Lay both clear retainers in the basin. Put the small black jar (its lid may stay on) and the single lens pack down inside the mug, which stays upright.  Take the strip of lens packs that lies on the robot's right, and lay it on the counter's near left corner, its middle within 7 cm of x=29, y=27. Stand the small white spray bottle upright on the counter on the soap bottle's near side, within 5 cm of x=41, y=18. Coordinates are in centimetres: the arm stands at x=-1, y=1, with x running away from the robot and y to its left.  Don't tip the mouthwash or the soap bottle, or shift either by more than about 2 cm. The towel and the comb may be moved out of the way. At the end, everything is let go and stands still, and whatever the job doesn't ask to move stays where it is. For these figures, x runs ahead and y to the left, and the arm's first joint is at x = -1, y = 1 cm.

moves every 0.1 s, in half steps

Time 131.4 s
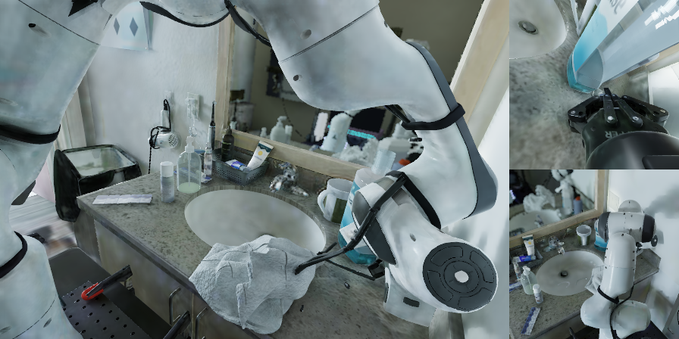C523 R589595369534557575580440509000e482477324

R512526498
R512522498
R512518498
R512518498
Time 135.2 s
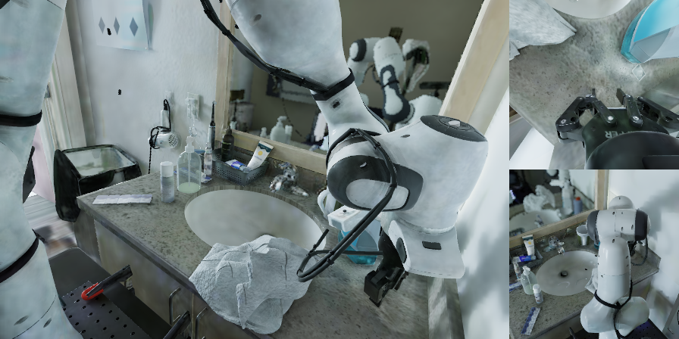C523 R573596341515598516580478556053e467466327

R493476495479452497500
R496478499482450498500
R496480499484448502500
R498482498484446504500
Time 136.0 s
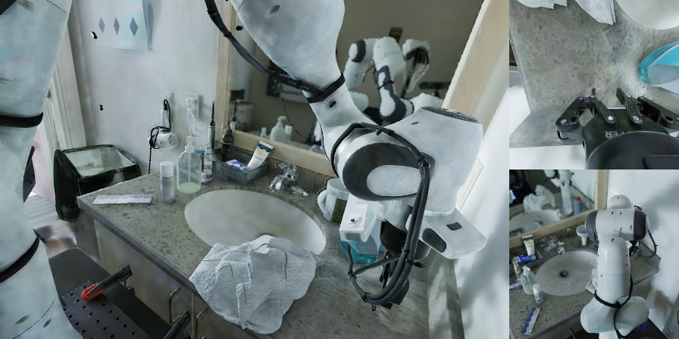C523 R573595341509599506543491590053e468467329

R504492501485446506500
R506490501485446506500
R506488501488460504500
R504486499492476503500
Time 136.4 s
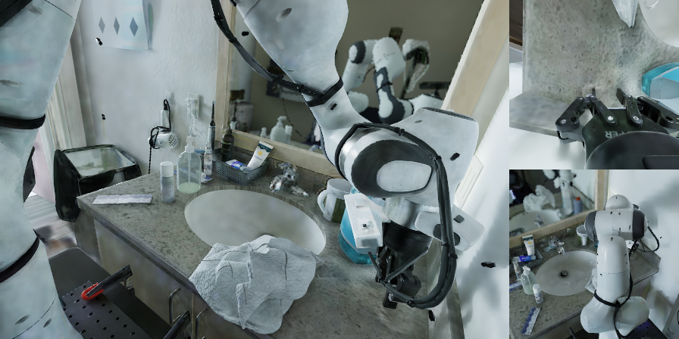C523 R573596342506600500518499598053e469468330

R502486498496488501500
R501484496
R499484496
R499482496
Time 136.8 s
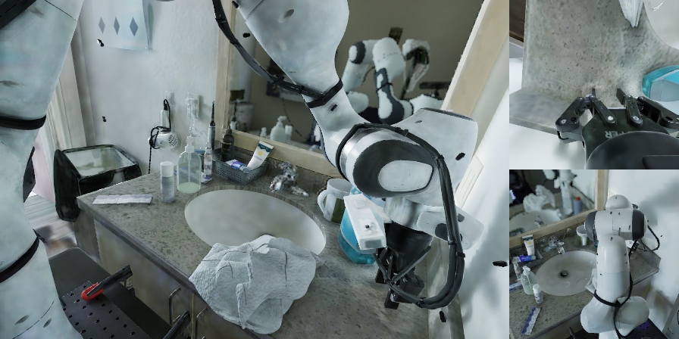C523 R574596342506600499514500599053e470469330

R500484498
R496486499
R494488501
R494490501
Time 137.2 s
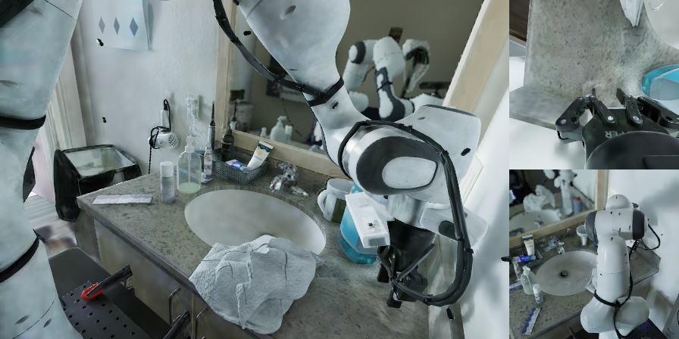C523 R574595342505600499514501599053e470468330

R494494501
R494496501
R494500499
R494502499
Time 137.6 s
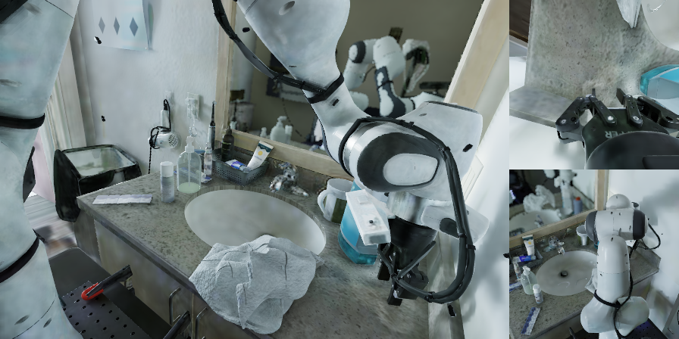C523 R574594342505600499514500599053e469468330

R496504499
hold
hold
hold
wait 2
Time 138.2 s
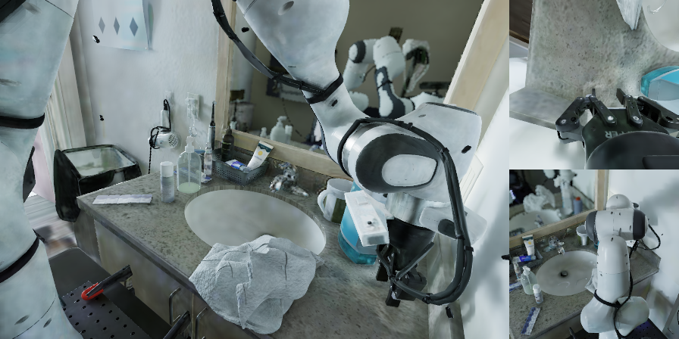C523 R573594341505600499514500599053e469468330

R504498503510514497460
R509498505519528494460
R513498508527540489460
R515498510530546486460
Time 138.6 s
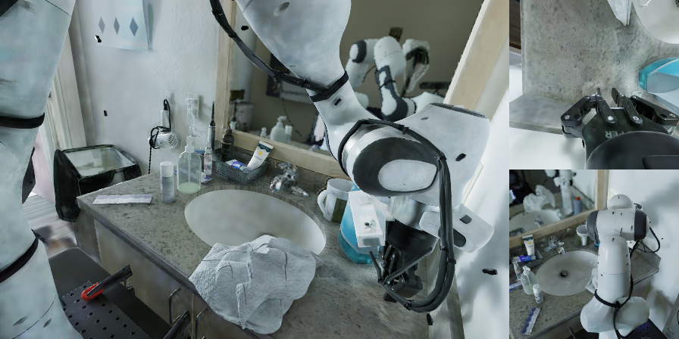C523 R574594342508600506525492596027e469467328

R513498510532548486469
R512498513535548488478
R514496512535548488486
R513496510535548488500
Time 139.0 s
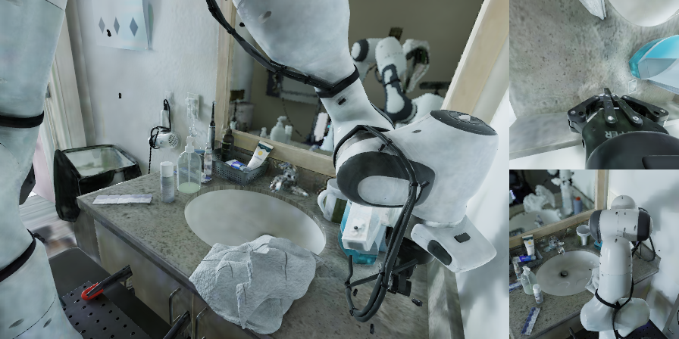C523 R576594343516597520546475585000e468466325

R515496510535546489500
R515498510535542491500
R518500514539538493500
R520500516542534497500
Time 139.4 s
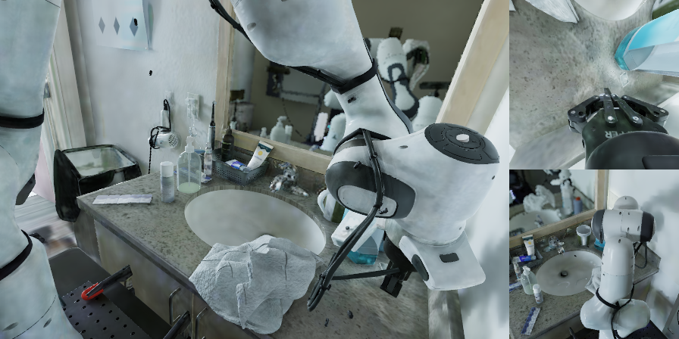C523 R578593346525591534562458567000e469466323

R522502517544530500500
R525504519547528502500
R528506527551524504500
R534506530551524506500
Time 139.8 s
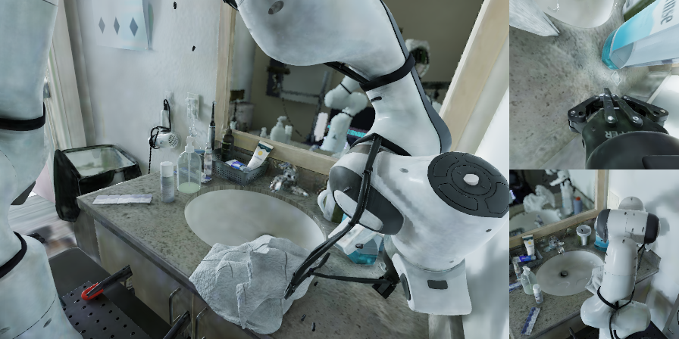C523 R579592349529581550571446545000e470466319

R538510529549522504500
R540514527543518505500
R538516525539516503500
R537518523535516504500
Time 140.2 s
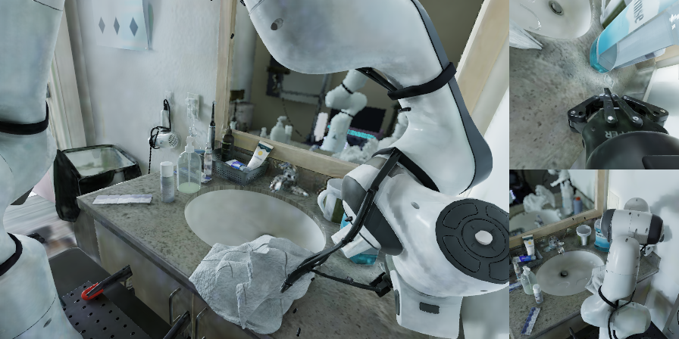C523 R581592352532570563577441526000e473468316

R537516521534516502500
R535516522534516502500
R532516516526512501500
R530516510516508500500
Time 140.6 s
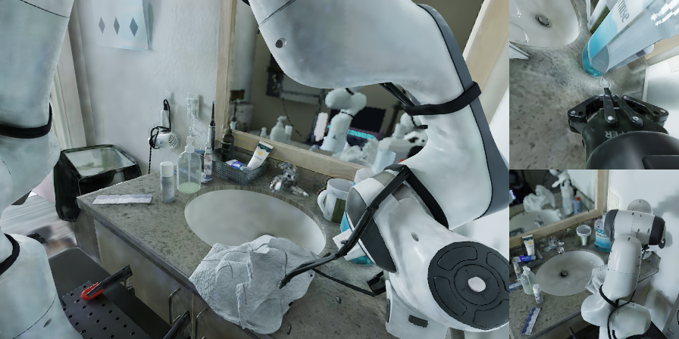C523 R582592354535562570579440513000e476470315

R527514507510504499500
R525512507506504497500
R523512505506504497500
R523512503
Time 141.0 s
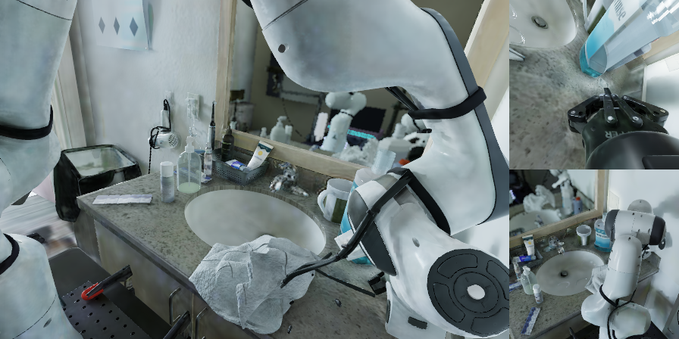C523 R583592355536560571579440510000e477471315

R518514502
R514512500
R508508499
hold
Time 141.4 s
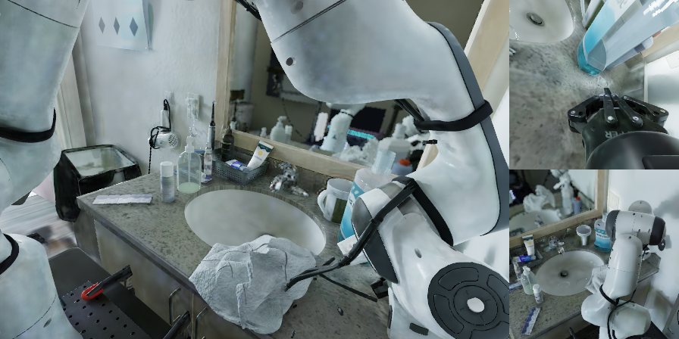C523 R586594355537559572579439509000e479472315

hold
R498494500
R496494501
R496496499
R496496499
R496496499
R496496499
R496496499
R496496499
R496496499
R496496499
R494498499
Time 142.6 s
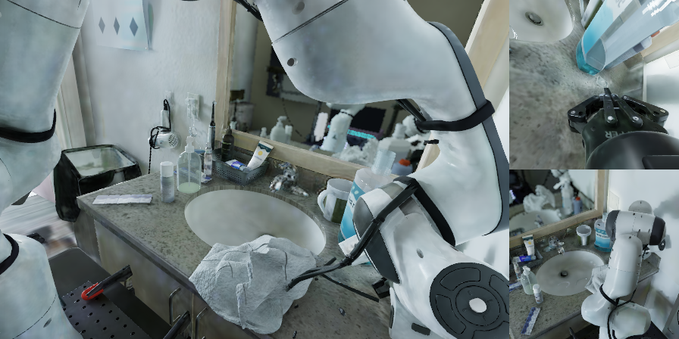C523 R586594355537559572579439509000e479472315

R494500499
R494500499
hold
hold
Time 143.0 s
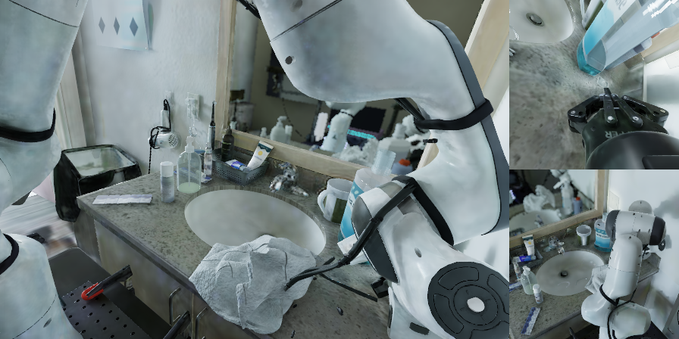C523 R585594355537559572579439509000e479472315

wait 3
R510502517
R518502532500498500500
R526504549
R534506560502496500500
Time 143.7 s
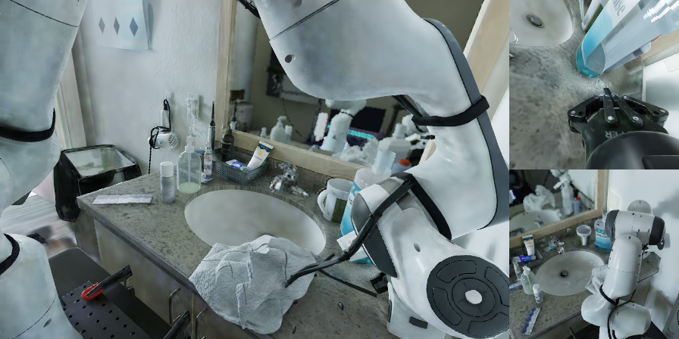C523 R586593357537558572578439510000e479472315

R541510565
R542518561
R540522547
R539526539
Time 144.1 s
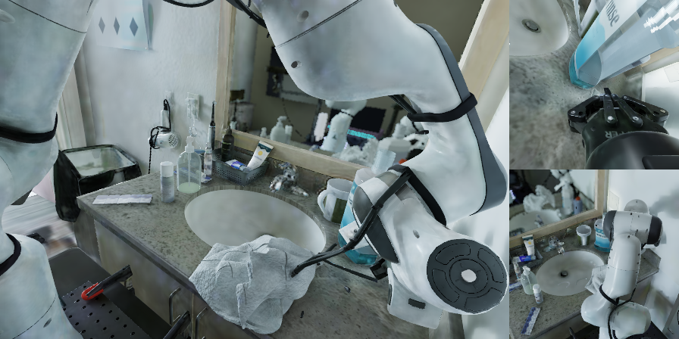C523 R588592366535557575577438511000e480474318

R539528533
R536526528
R533530522498506502500
R528532517498506502500
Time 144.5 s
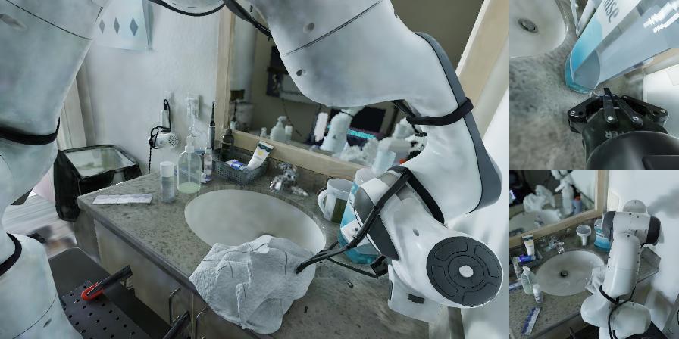C523 R590593369534556575578438511000e482476319

R526536511498506502500
R523538509496504502500
R523538509
R523536507
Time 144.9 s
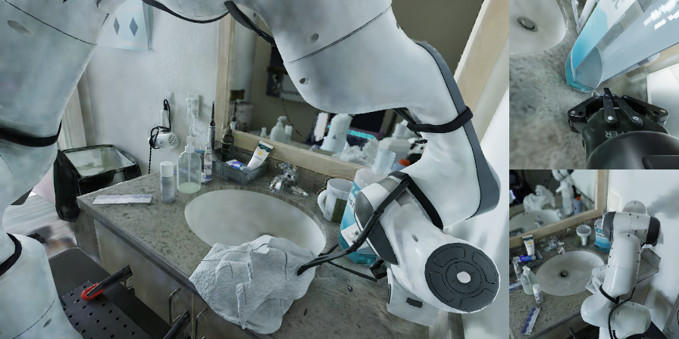C523 R590595369534557575578439511000e484477319

R521532507
R521526507
R521522507
R521520507
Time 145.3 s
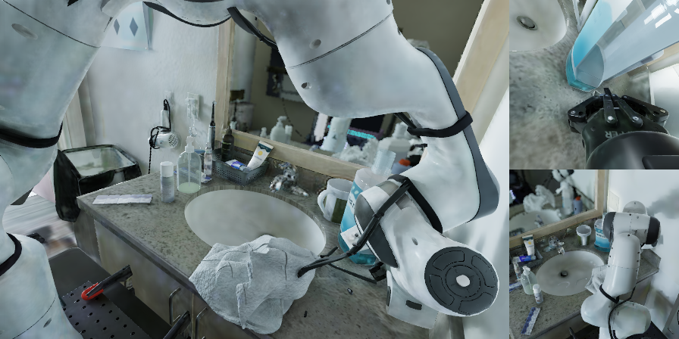C523 R590597369534557575578439511000e484478320

R521518507
R519520508
R517518508
R513514506
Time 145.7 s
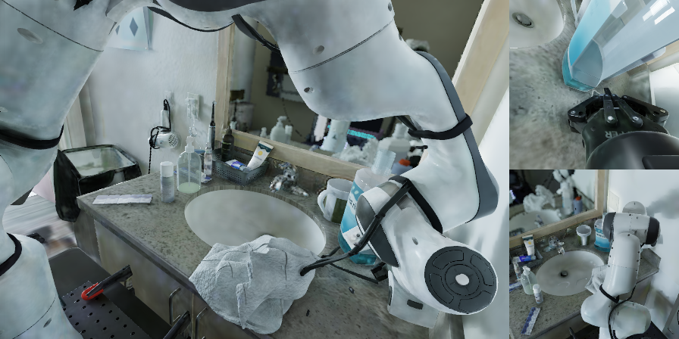C523 R592597370535557574578439510000e485479320

R506512503
R502512498
R497510494
R497508492
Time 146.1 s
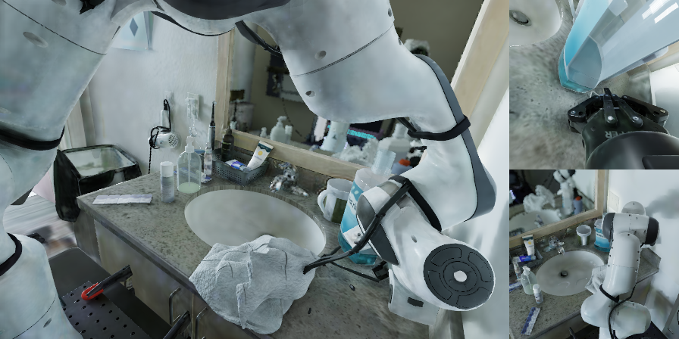C523 R593598371535557574578438510000e486480321

R495508493
R490508483
R483508474496502502500
R478510467494502503500
R470510457492502503500
R463510450492502503500
R457510445491502505500
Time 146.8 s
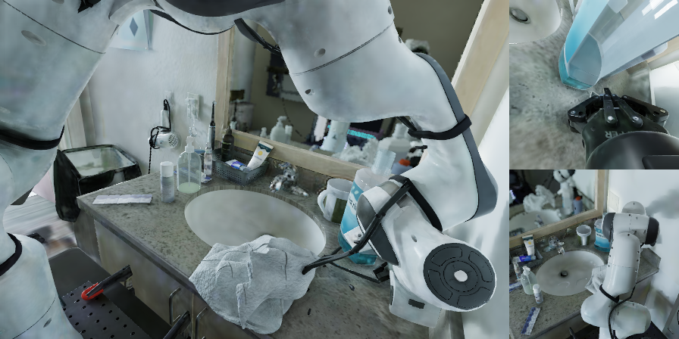C523 R594598370536558573578438510000e486480321

R452508444491500505500
R449508444491498505500
R450508456491498505500
R450508458490496503500
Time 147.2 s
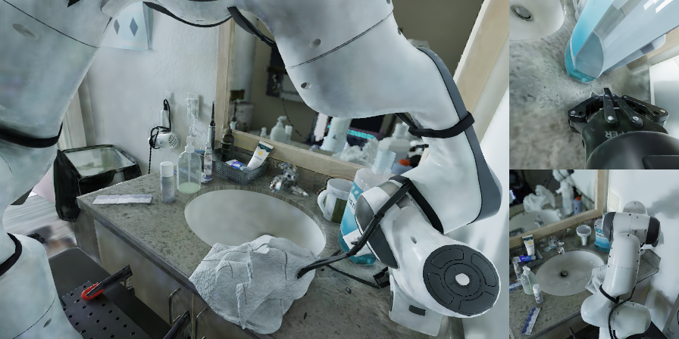C523 R592598364537560571579439510000e484478320

R451508460490496503500
R449508460492496503500
R449508460492494503500
R449508462493494505500
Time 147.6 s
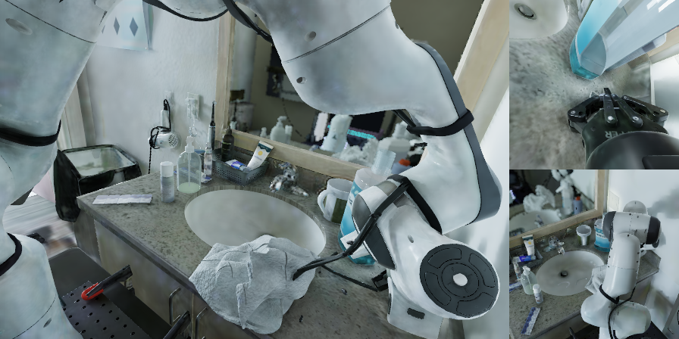C523 R590598362538561569579440510000e483476319

R451508462493494505500
R451508464493494505500
R456508469493496505500
R459508475495496505500
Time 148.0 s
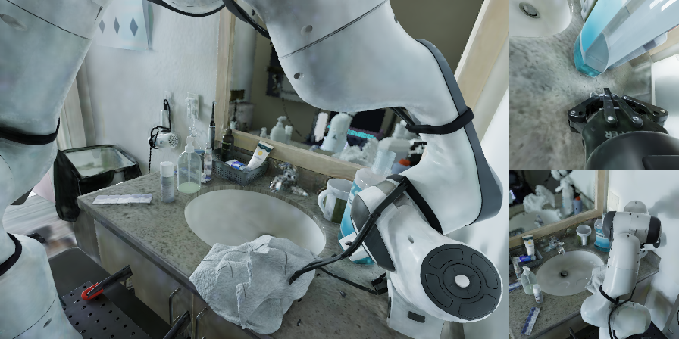C523 R589598360537563569579440512000e482475319

R461508479494496503500
R461508479496494502500
R463506480496494502500
R463506480496494502500
R463506480496494502500
R463506480496494502500
R456506471495494505500
R447506462493496505500
R440508455491496505500
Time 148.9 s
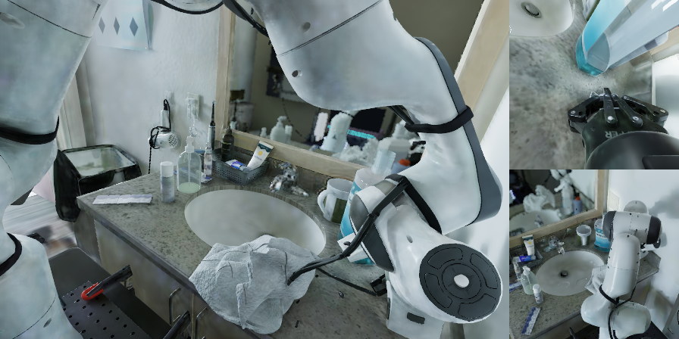C523 R588598358537563568579440512000e481475318

R435508450489496505500
R431508450489494505500
R431506450489494505500
R431506450489494505500
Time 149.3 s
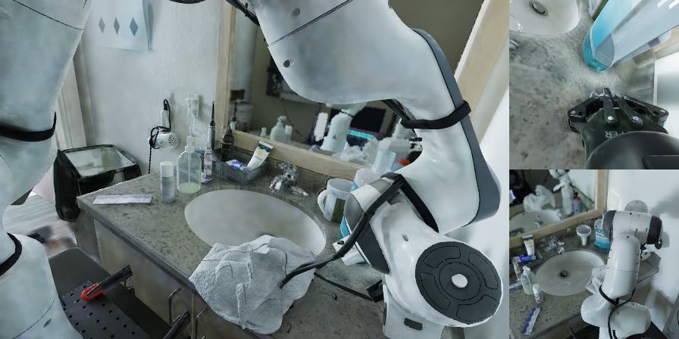C523 R584599354537566565580442514000e479472318

R431506450491494505500
R432504454491494505500
R430502455491494507500
R437490464493494505500
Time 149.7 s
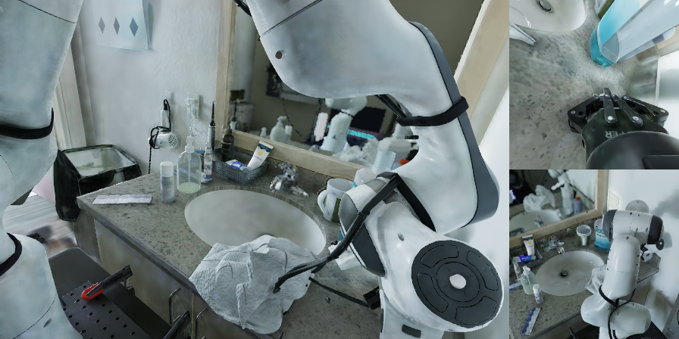C523 R581599350537568563581443515000e477471317

R500500500500500500500
hold
R503500506
R501500504
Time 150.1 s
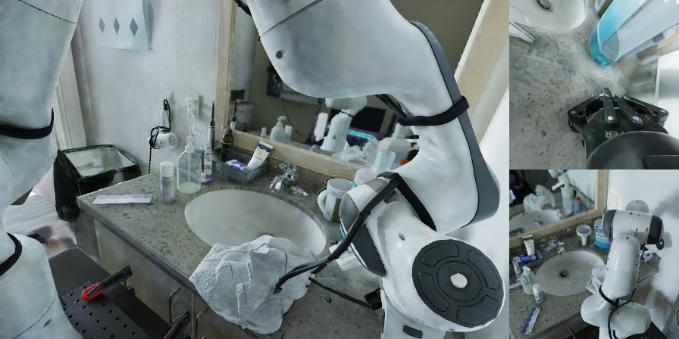C523 R581599349537569563580443515000e477471317

R499500504
R496500502
R496500502
R494484501498496500500
R494468501494492499500
R492464497482482498540
R491460491471474498540
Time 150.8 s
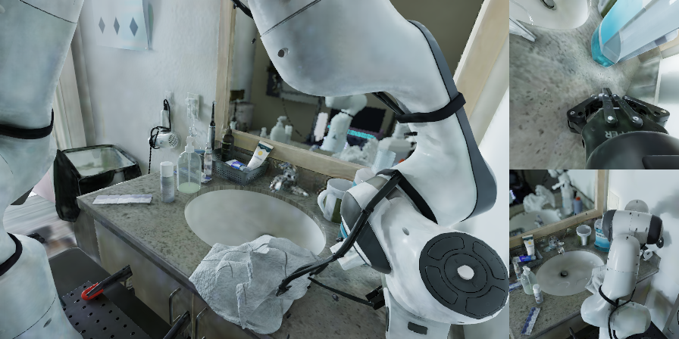C523 R582598350534571561579443522008e477471318

R490460485465468496540
R488462483463466497540
R486466482461466495533
R485470480461466495524
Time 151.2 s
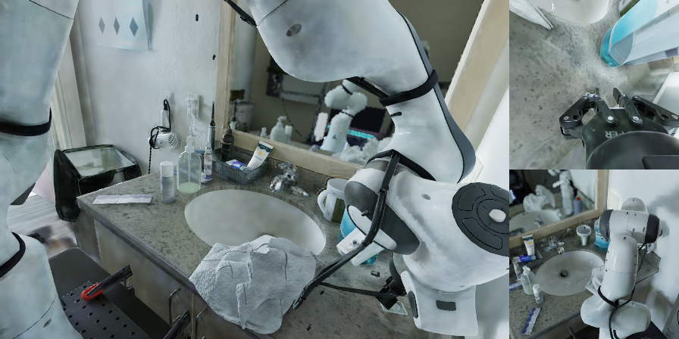C523 R581596348526582552572448547042e475469320

R486472482461466495516
R485474480461466495507
R485476480461466497500
R485478480461466497500
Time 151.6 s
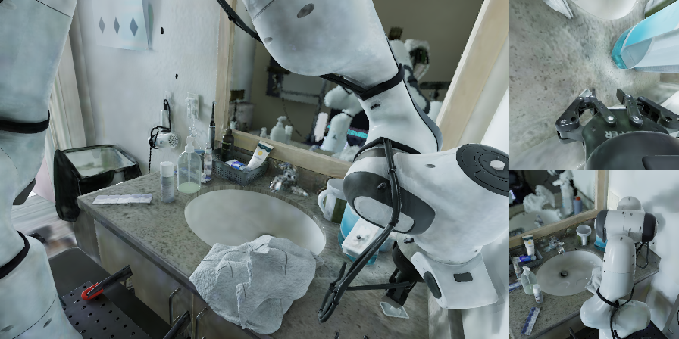C523 R580596347519590538560458568054e473468322

R485480480461466497500
R487482477461466495500
R487484477459466495500
R487484477459466495500
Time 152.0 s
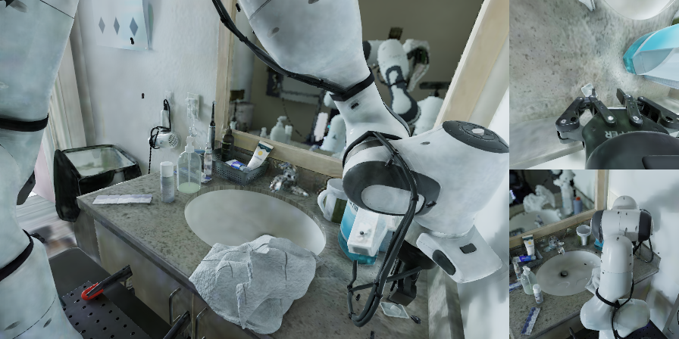C523 R580595346516596523544472585054e472468326

R487486477459466495500
R487490475459466497500
R489492473459466497500
R488496471459468497500
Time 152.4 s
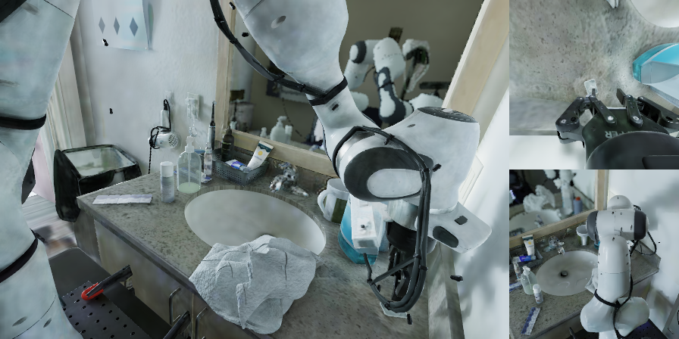C523 R579594345516598506526490596054e470468329

R491498473471478498500
R491498477482488498500
R493498475490496499500
R492496473494500501500
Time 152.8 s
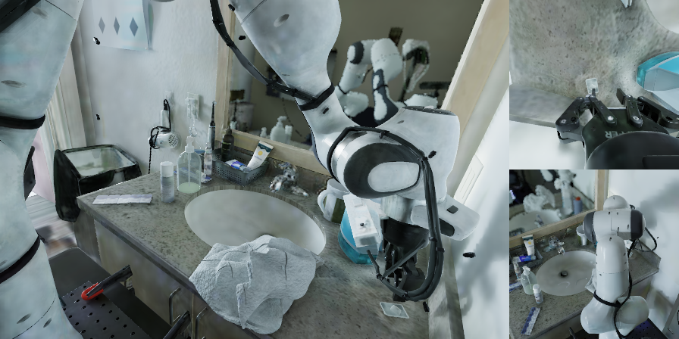C523 R579595345517598499518498598054e469469332

R491494475
R491494477
R490494481
R489494489
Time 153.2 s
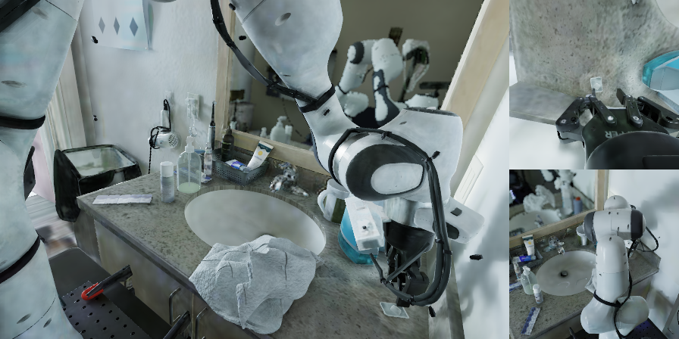C523 R579595342517598497519500598054e469469331

R490494497
R490492501
R492492503
R494494501
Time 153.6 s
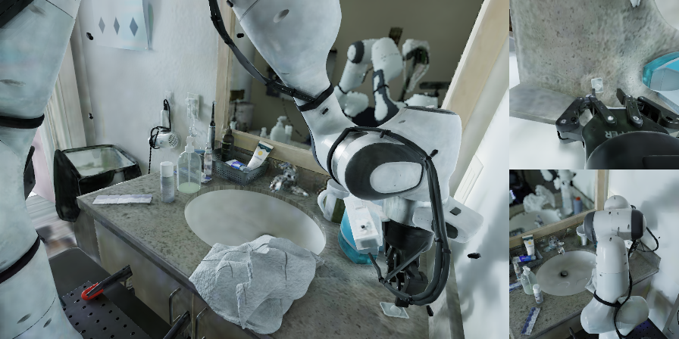C523 R578594342517598497519499598054e469468331

R496496501
hold
hold
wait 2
R496504484498484500500
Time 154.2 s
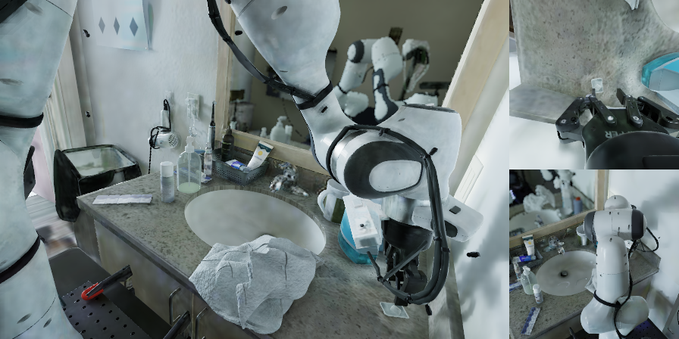C523 R578594342517598497519499598054e468467330

R492506471498472500500
R492506469500472500500
R497508474502478500500
R500510488504486498500
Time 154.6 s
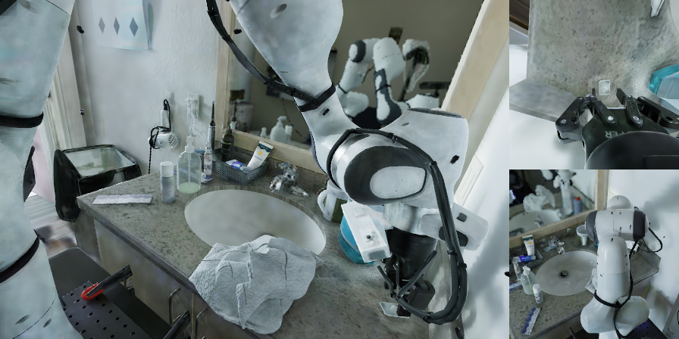C523 R576595337516599497509502600054e468467329

R502516502504490498500
R505520507503492496500
R507522507503494496500
R511526505503496496500
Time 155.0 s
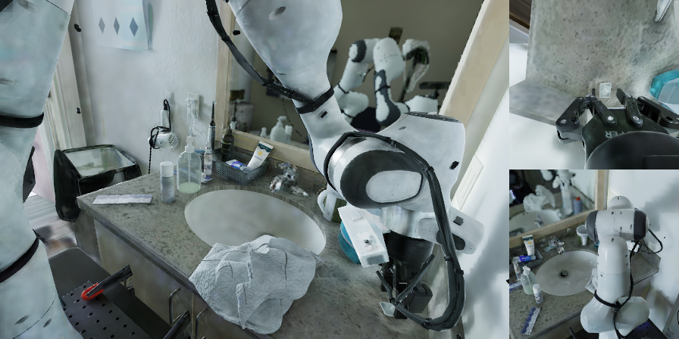C523 R575597337515599497507502600054e468467329

R512524502503496496500
R516526502503496496500
R517528504505498495500
R517526504505498495500
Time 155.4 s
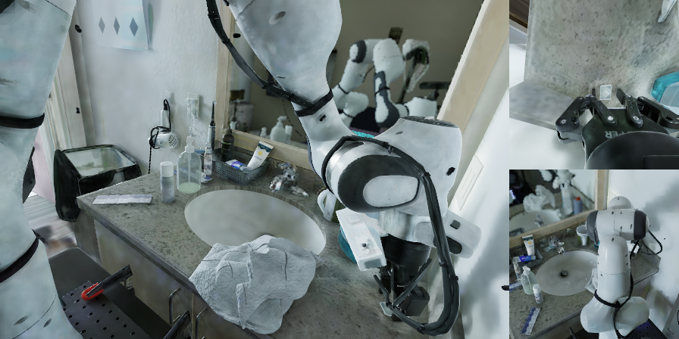C523 R574598337515599498506502600054e469467329

R517524504503498496500
R519518504503498496500
R519516504503498496500
R519514506503498496500
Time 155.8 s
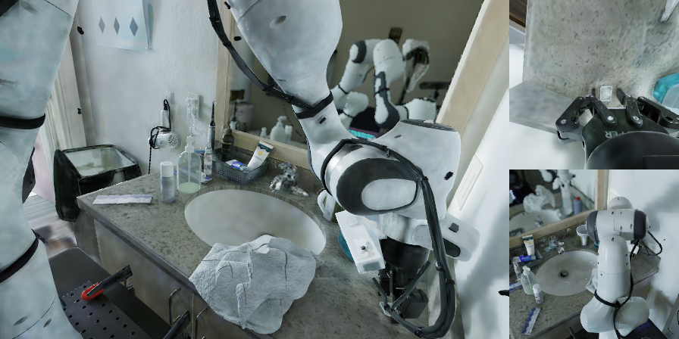C523 R575599337516599498506501600054e470468329

R519514506503498496500
R517512504
R512510500
R510504501
